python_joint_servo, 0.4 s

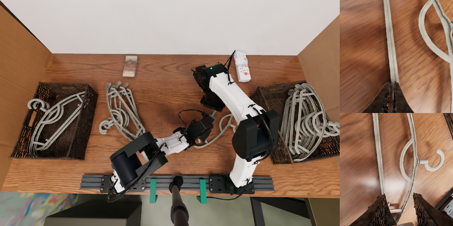R joints 20 118 101 -87 20 54, 336 -185 128, -11 -40 -91, -50 -77 39, 31. L joints -58 113 57 10 -4 -17, 276 -144 33, 45 -52 -72, -65 -75 14, 7. Camera 61 31 791, 36 1 -93, 1 -100 -1
right.servo_j([0.358, 2.057, 1.758, -1.525, 0.343, 0.937])
right.gripper.move(0.031)
left.servo_j([-1.016, 1.975, 1.003, 0.172, -0.078, -0.302])
left.gripper.move(0.007)

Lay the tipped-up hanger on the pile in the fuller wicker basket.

right.gripper.move(0.032)
left.servo_j([-0.989, 1.983, 0.972, 0.225, -0.016, -0.320])
